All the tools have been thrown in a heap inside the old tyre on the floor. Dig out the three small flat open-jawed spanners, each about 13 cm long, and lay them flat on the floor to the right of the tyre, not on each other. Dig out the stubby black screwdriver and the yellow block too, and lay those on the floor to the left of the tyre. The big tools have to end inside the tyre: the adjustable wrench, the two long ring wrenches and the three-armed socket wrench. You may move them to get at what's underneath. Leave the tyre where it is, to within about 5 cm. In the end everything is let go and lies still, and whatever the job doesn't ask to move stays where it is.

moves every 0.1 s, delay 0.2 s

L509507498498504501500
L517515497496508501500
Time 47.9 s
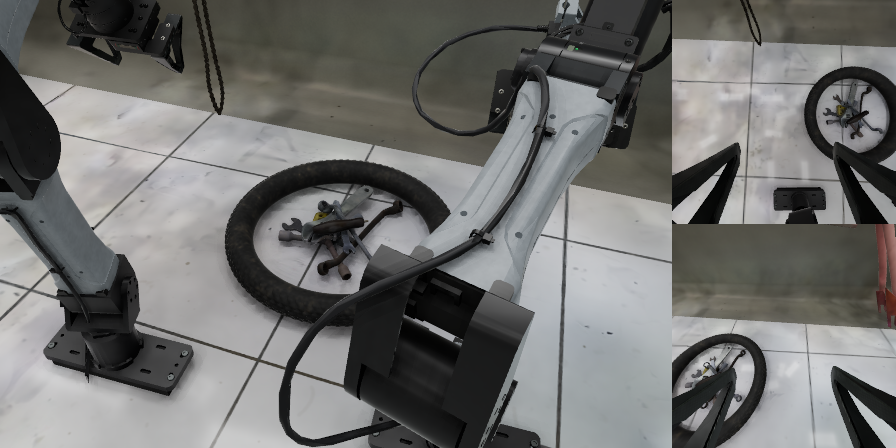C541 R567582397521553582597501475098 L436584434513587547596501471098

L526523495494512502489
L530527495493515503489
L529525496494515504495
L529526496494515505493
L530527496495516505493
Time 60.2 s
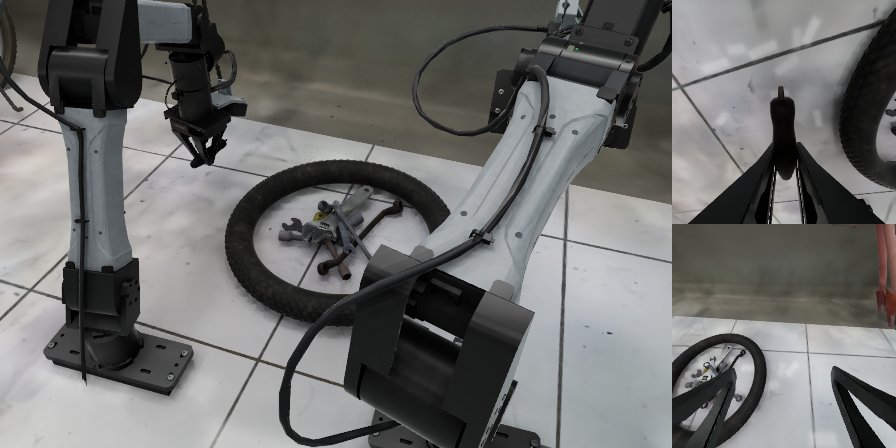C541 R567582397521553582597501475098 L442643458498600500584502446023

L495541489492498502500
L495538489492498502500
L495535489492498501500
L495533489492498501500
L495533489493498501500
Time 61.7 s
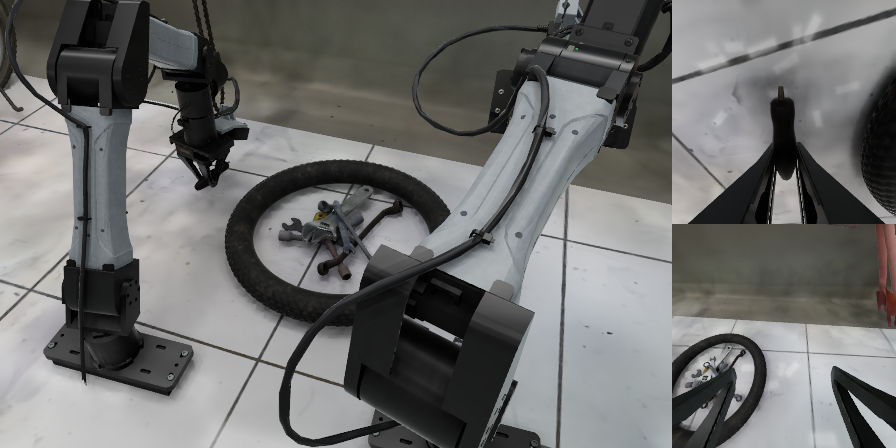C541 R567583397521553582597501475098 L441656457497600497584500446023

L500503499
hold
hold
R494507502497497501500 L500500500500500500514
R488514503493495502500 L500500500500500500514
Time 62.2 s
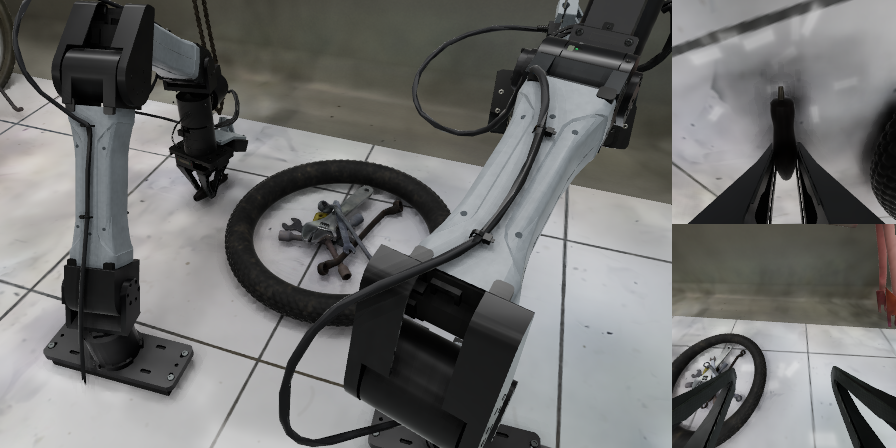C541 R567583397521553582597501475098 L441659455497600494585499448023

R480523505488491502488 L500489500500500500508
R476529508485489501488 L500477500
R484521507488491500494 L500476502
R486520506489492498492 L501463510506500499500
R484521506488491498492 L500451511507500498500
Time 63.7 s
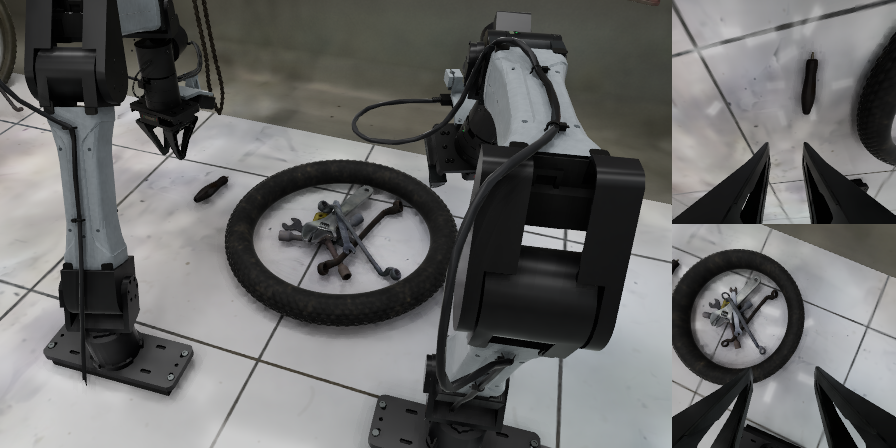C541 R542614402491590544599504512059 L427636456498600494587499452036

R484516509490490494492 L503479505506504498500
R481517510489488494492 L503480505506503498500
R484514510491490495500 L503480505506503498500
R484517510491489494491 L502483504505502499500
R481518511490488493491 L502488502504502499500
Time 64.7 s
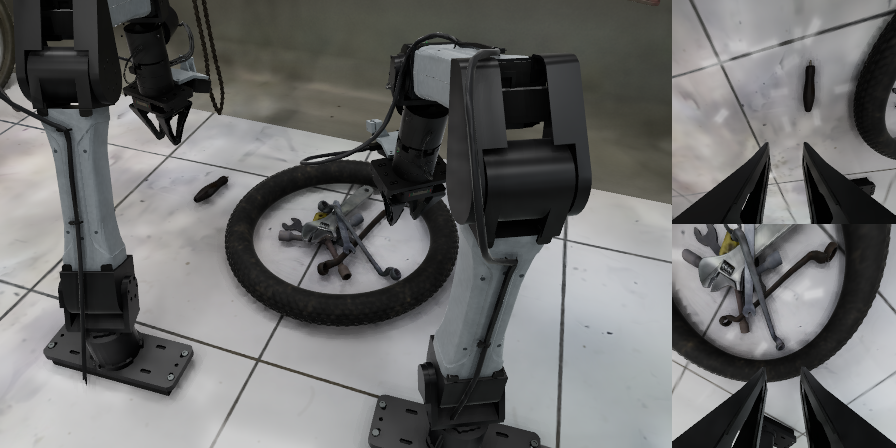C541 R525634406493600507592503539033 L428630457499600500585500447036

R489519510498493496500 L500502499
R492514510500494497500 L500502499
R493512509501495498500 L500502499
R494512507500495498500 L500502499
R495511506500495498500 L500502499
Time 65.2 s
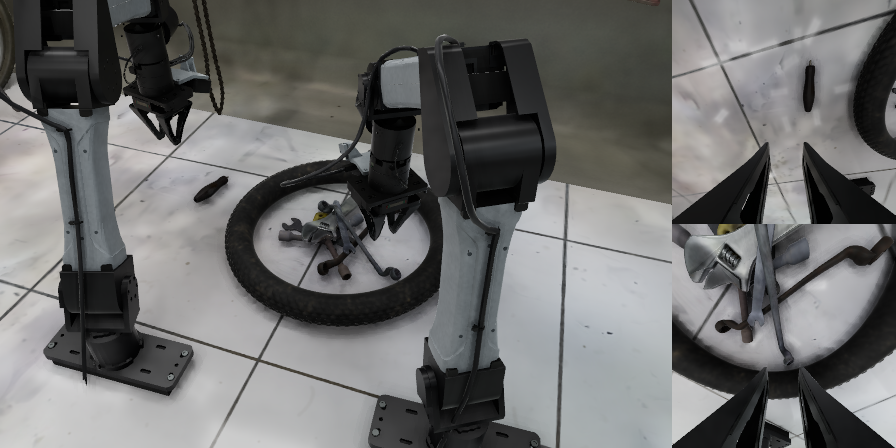C541 R520643408497600499589503546033 L428630457499600500585500447036

R495511504499495498500 L500502499
R496510504500496498500 L500502499
R496510504500496498500 L500502499
R496510504500496498500 L500502499
R497509502499497498500 L500502499
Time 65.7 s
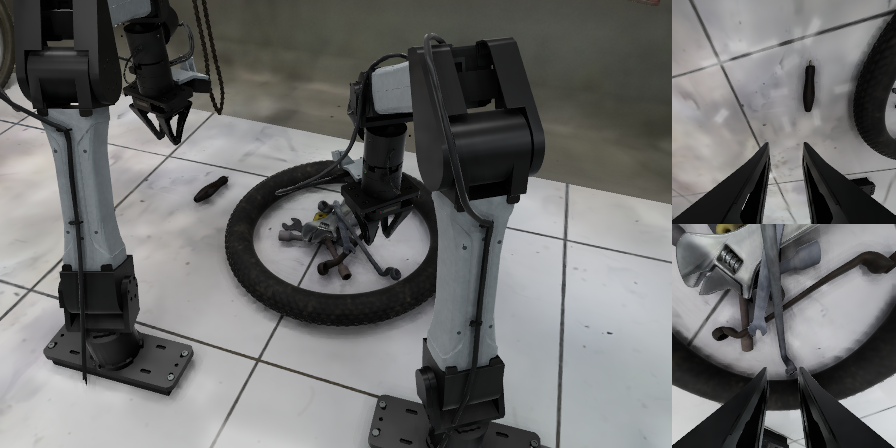C541 R518646409498600499588502548033 L428630457499600500585500447036

R498507501499497498500 L500502499
R499505502500497498500 L500502499
R500504502 L500502499
R500504502
R500504502
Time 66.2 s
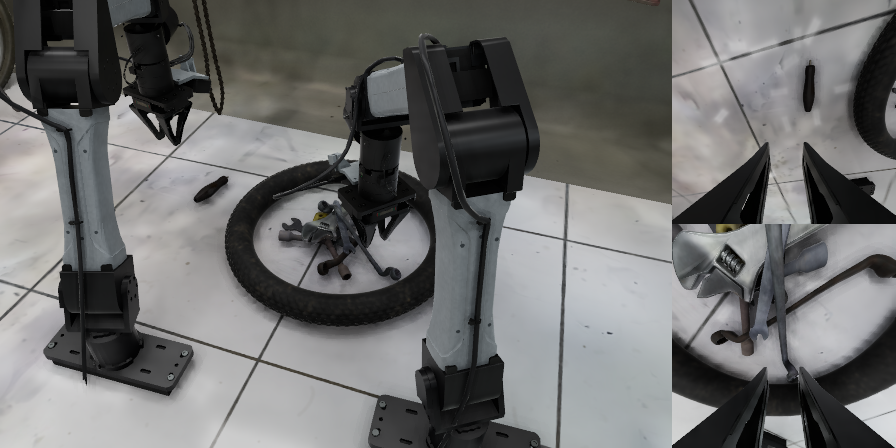C541 R517647409498600498587502549033 L428630457499600499585500447036

R500503501
hold
hold
hold
hold
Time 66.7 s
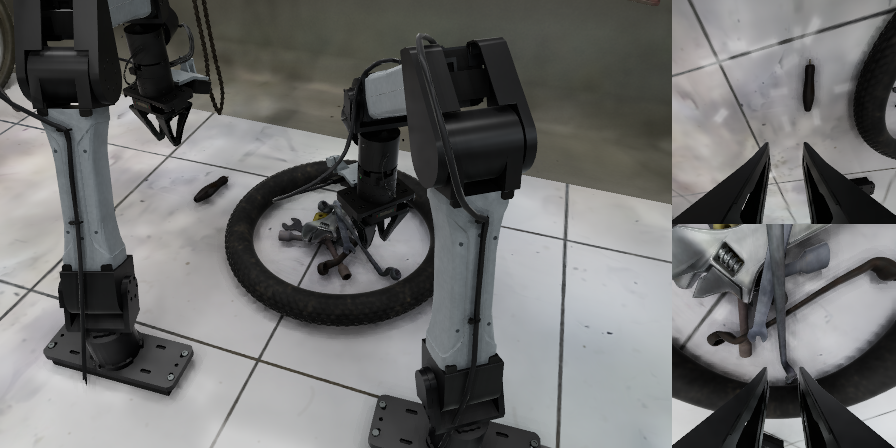C541 R517648409500600498586501551033 L428630457499600499585500447036

hold
R499507500500500501495
R499513501500499501495
R500517497
R501519494497499500500
R501517495
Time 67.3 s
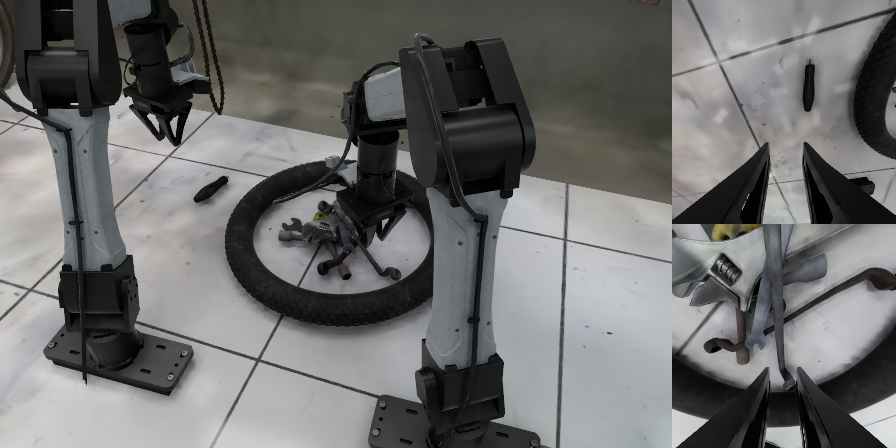C541 R517651411499600500586500552028 L428630457499600499585500447036

R500516495
R500515495
R501513495
R501511495
R500510495
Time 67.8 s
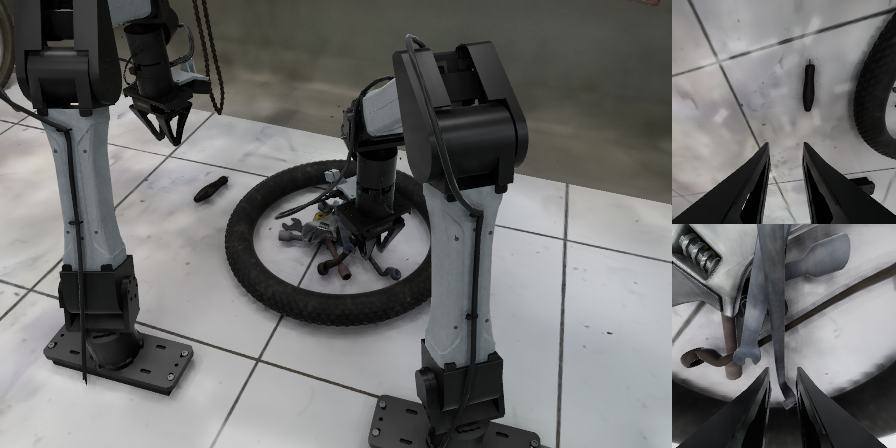C541 R517657411500600500585501552028 L428630457499600499585500447036

R500510495
R501511495
R501509495
R500506495
R500503496
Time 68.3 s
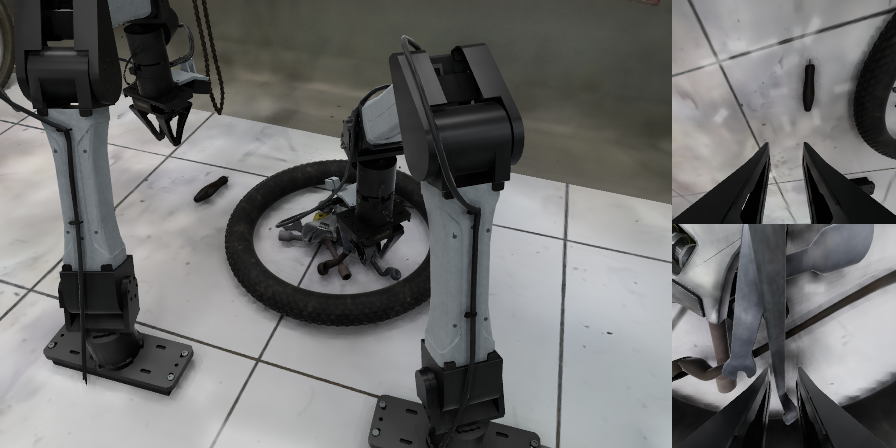C541 R517661411500600499585501552028 L428630457499600499585500447036

R500502496
R500502496
R500502497
R500502497
R500501498
hold
R500500499500500500472
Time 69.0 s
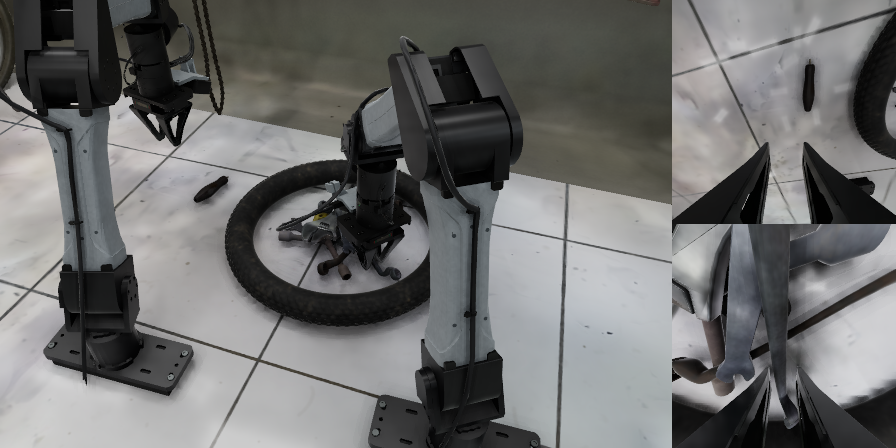C541 R517661410500600498585501552028 L428630457499600499585500447036

R500500499500500500472
R500500499499500500492
R499500498499500501492
R499500499499500501492
R499490498
R499480498
R499467501
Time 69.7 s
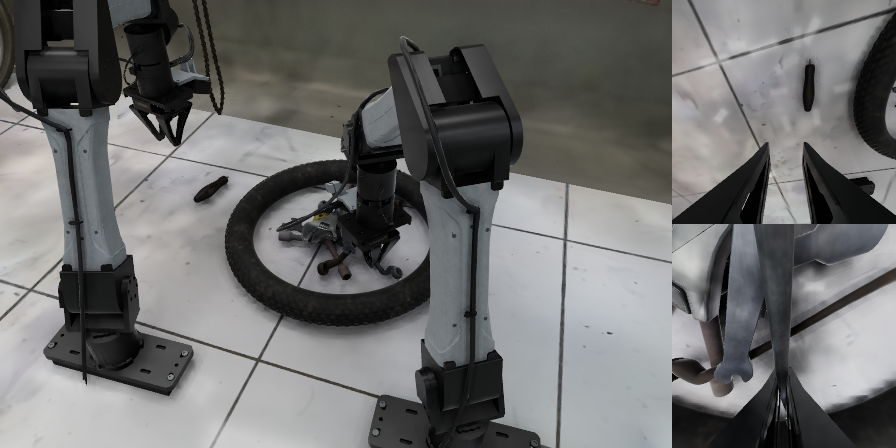C541 R517661410500600499585500552009 L428630457499600499585500447036

R498455506503500501492
R496460512506500502492
R496467514508500502492
R496476514508500502492
R497480511507500502492
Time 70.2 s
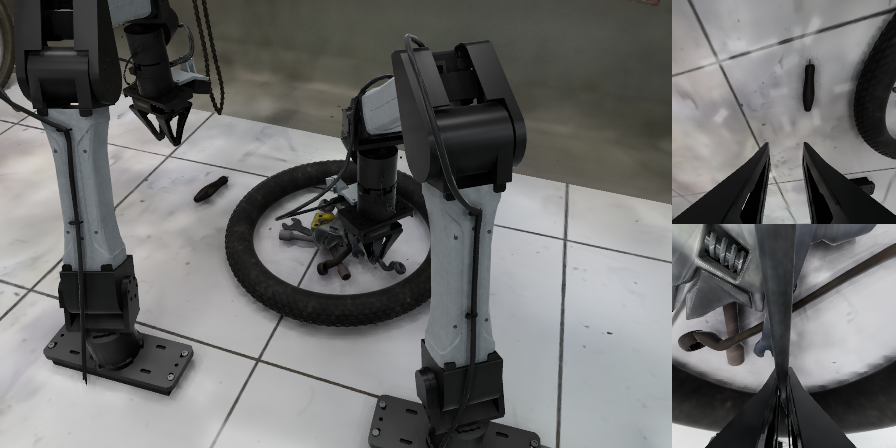C541 R517655407501600493585503552009 L428630457499600499585500447036

R497480511507500502492
R498480511507500502492
R498482510506500501492
R499488507504500501492
R500496503
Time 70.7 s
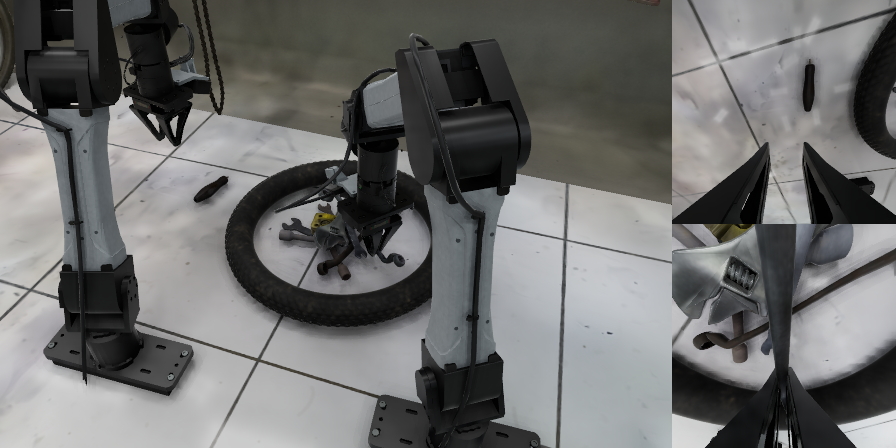C541 R517651409500600498585501553009 L428630457499600499585500447036

hold
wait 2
R501500499499505499492
R501500498499509499492
R502500497498517499492
R502500496498523499492
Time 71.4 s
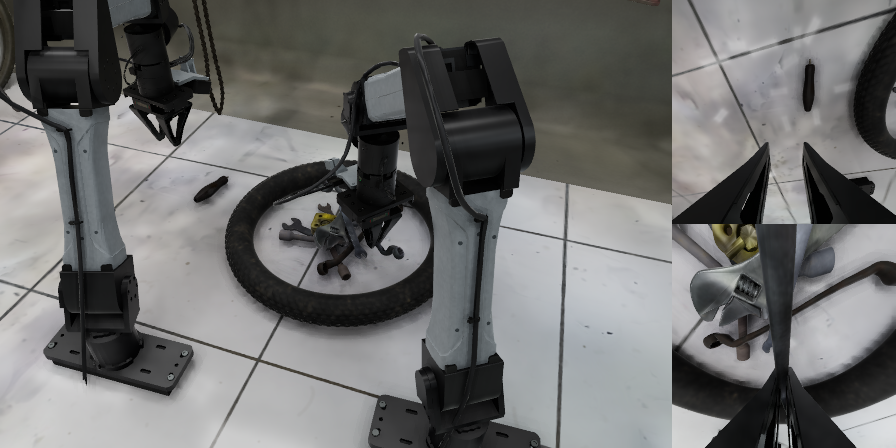C541 R517649410500600498586501551009 L428630457499600499585500447036

R502500496498528499492
R503500496498530499492
R503499496498531499492
R503499496498531499492
R502499496498531500492
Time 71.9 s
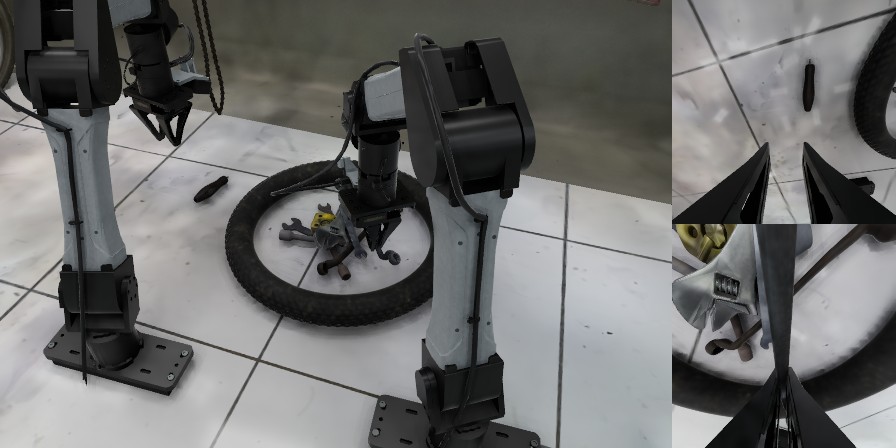C541 R517649407501600494597501526009 L428630457499600499585500447036

R503499497498532500492
R503499496498532500492
R503498496498533501492
R503498496498533501492
R504498495497533501492
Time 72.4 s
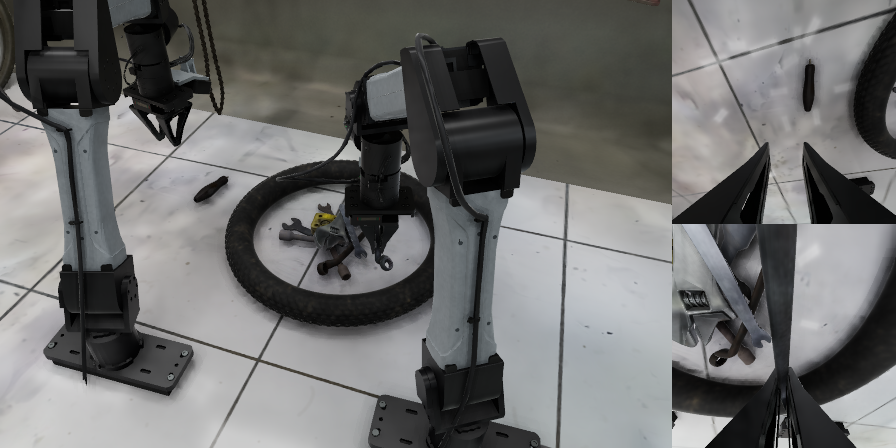C541 R518649405500600491600499492009 L428630457499600499585500447036

R504502494497532501492
R503506493497532502492
R502515493497525501492
R502522492497517501492
R502526491497511500492
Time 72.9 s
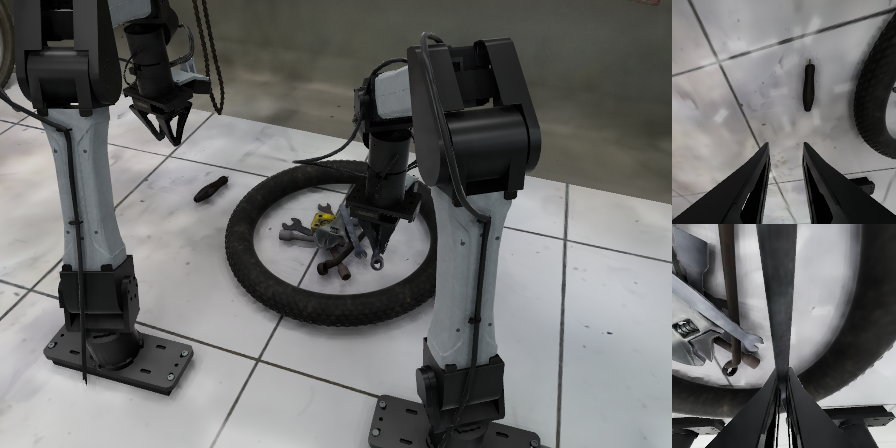C541 R519649405495599490591500459009 L428630457499600499585500447036

R503526490496508500492
R504524489495506500492
R504523490495506500492
R504524490494505499492
R504525489494505499492
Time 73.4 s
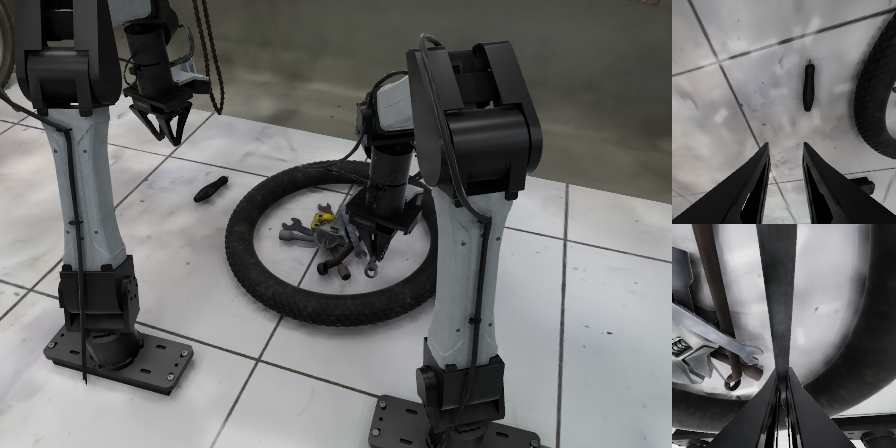C541 R518653405493600493588503453009 L428630457499600499585500447036

R505526488493505499492
R505525488493504499492
R505522488494504499492
R504519488494504499492
R504517488494504499492
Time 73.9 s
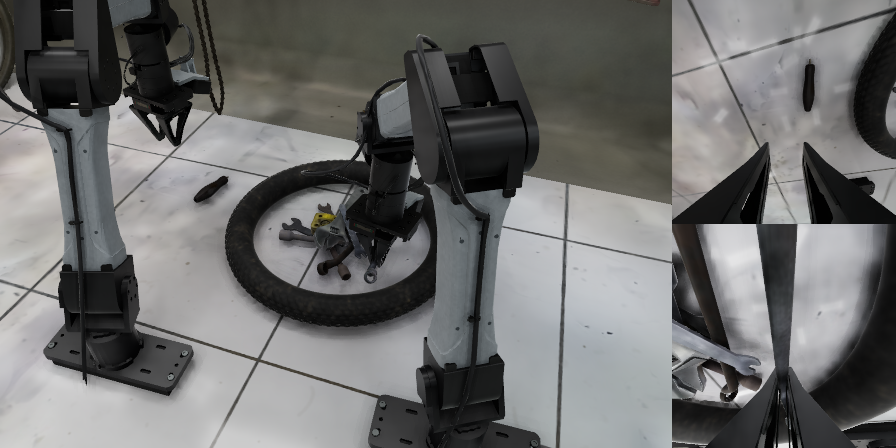C541 R518657406493599493587503451009 L428630457499600499585500447036

R504516489494504499492
R504516489494503499492
R504516489494503499492
R504513491495503499492
R502507495497502500492
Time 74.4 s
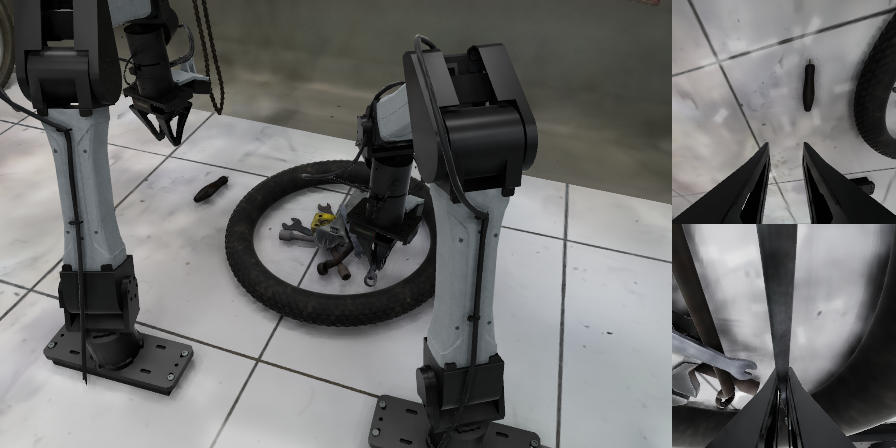C541 R519659404493599490587501450009 L428630457499600499585500447036

R501502499
hold
hold
hold
hold
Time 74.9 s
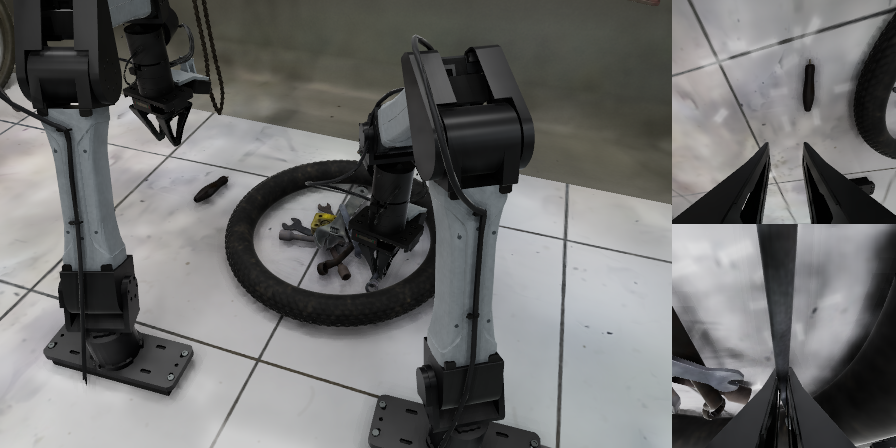C541 R519660403493599488586500448009 L428630457499600499585500447036

R500501499500500500514 L508501497500504500500
R500501499500500500514 L515502494500508500500
R500486499501500499511 L526502490500515500505
R500471501503500498500 L537500489502521500505
R499472503504500499500 L528495493503517500500
R500460512509500499500 L524490493505516499500
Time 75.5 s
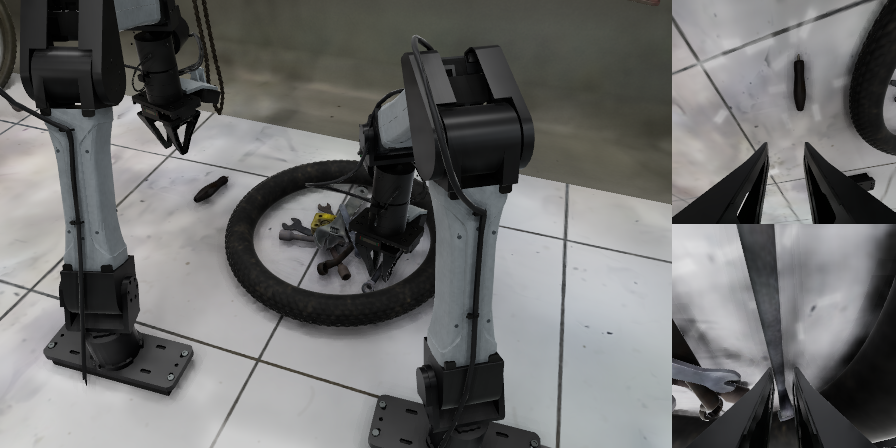C541 R520660400494599484586497448022 L434635454499600494579497438040

R501451513509500498500 L523487495506516499500
R502446513510499497500 L524488493506517499500
R512450511511499497500 L529489492506519499506
R523455506511499497500 L530490491505519498506
R529461502509499498500 L528489492505518498500
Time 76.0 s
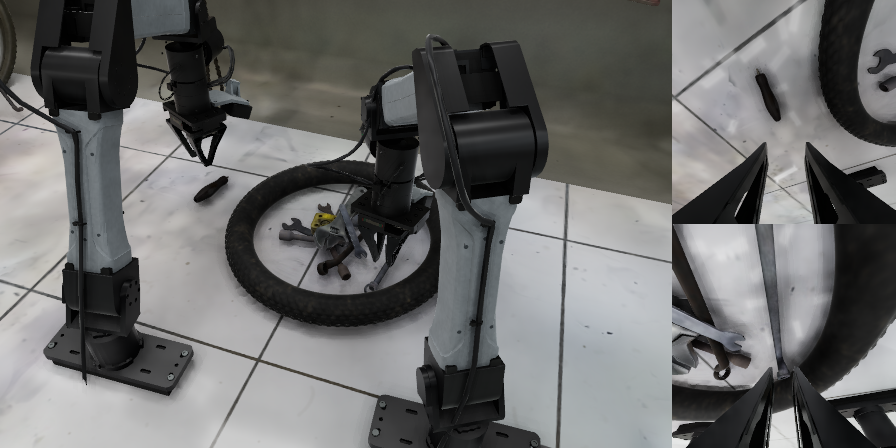C541 R521647400495599488585498448022 L445636450498600494564497423043

R535469501509498498500 L528489493505518498500
R538475500508496498500 L529489492505518498500
R540481496506495498500 L529490492505518498500
R542485491505494497500 L529490492505518498506
R542487487504494497500 L529490492506519497506
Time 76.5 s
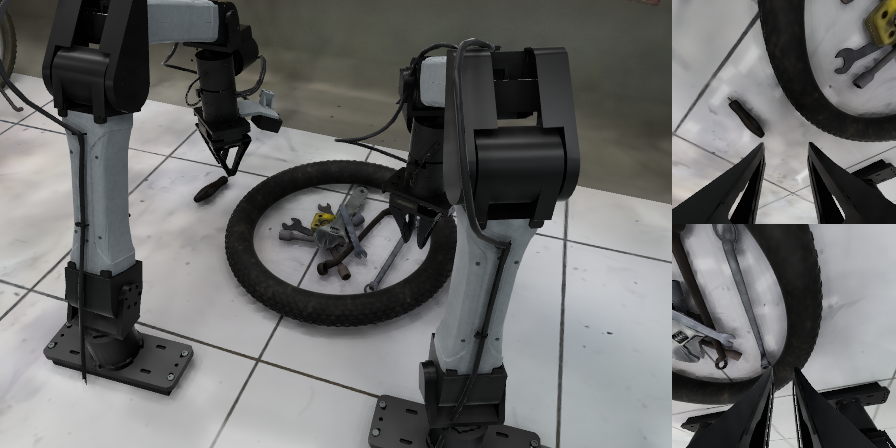C541 R535638399495600494583501444022 L457638445497600494545496411046

R540488486503493497500 L528490493505518497500
R540488486503493497500 L528490492505518497500
R541489486502493497500 L529490492505519497500
R540489485502493497500 L530491492504518497500
R540489486502493497500 L530492492504519498506
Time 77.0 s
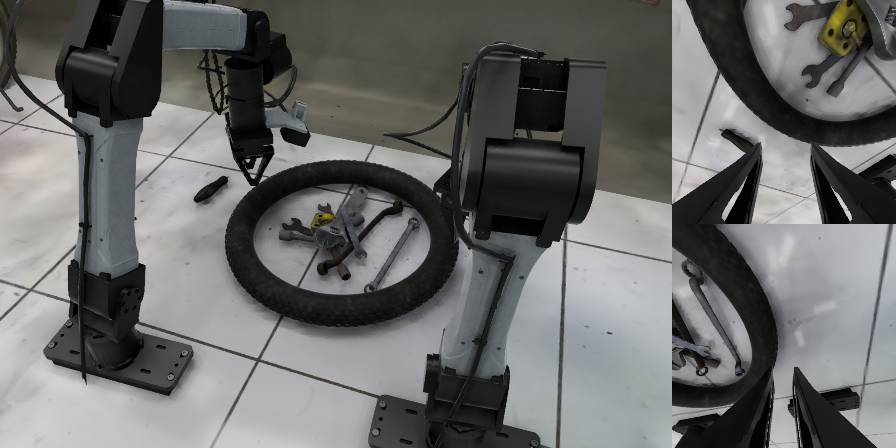C541 R552636395496600497582502443022 L468638441497600496523496403051

R540487486503492497500 L531493493504519497506
R540486487503492497500 L530494495503518497500
R541485489503492497500 L532498496503518497500
R541484492504493496500 L533501497503518497500
R539484495504493496500 L532502497503518497500
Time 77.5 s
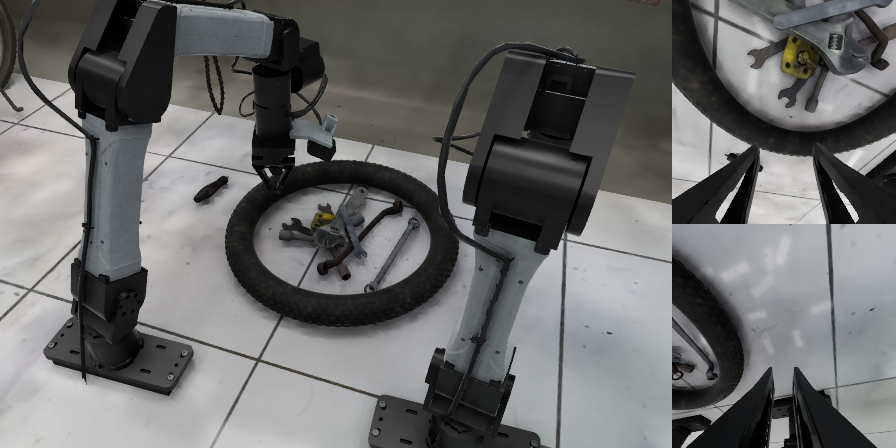C541 R569635388495600496582502443022 L479639436497600496500496400057

R527488498502493497500 L524499500503513497500
R515490501501493497500 L521501503503511497505
R507491503501494498500 L520503504503509497505
R505491503502496498500 L520506503503509497500
R505491504502497497500 L518505502503508497500
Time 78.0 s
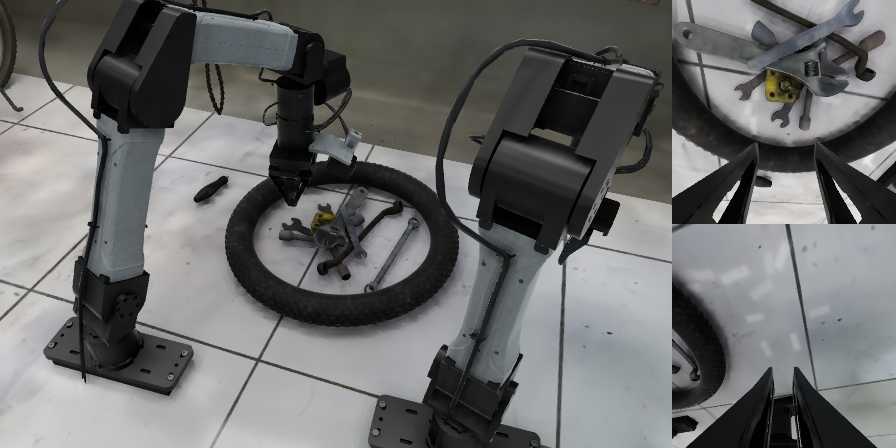C541 R578633386497600498584502446022 L487643433496600497484496401062

R505491504502497498500 L514503502502507498500
R504491504501497498500 L511503500501506499500
R504493503501498498500 L511504501501506499500
R503496502 L511504502502505498500
L512503502502505498500
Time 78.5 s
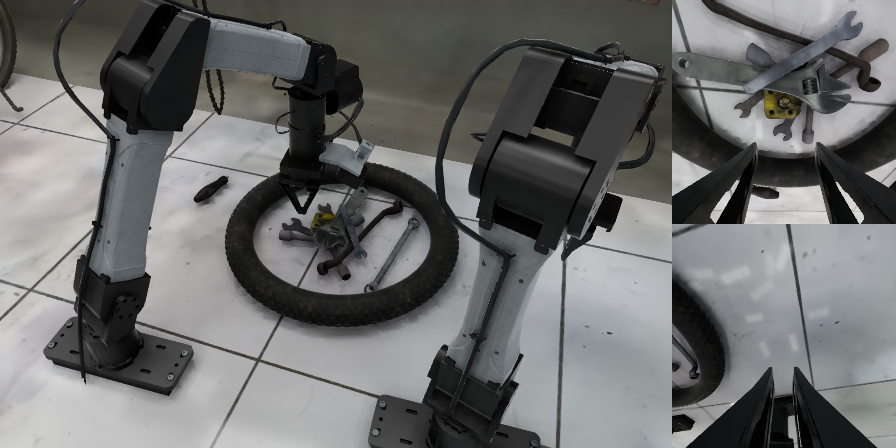C541 R579631387498600500585502448022 L491646432497600497477497403062

L509502501502505498500
L507502500501504499500
L505500501501503499500
L504500500
L503500501
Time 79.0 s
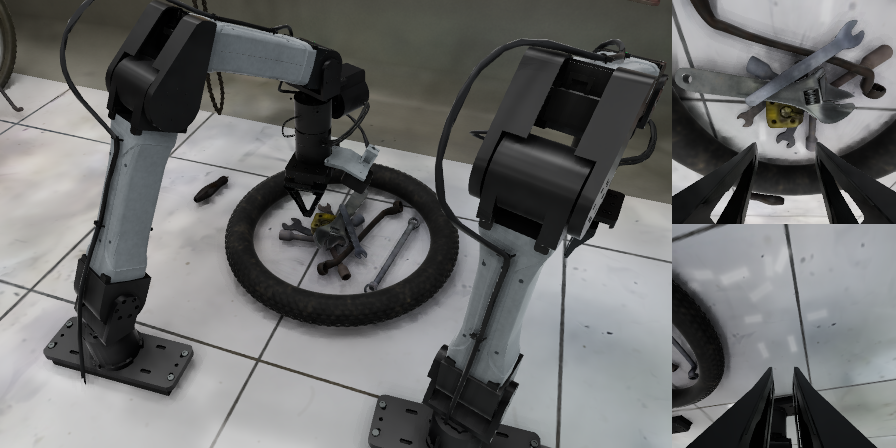C541 R579631387499600500586501448022 L493647433498600499474498403062

L503500501
L503500501
L503500501
hold
hold
L501498501
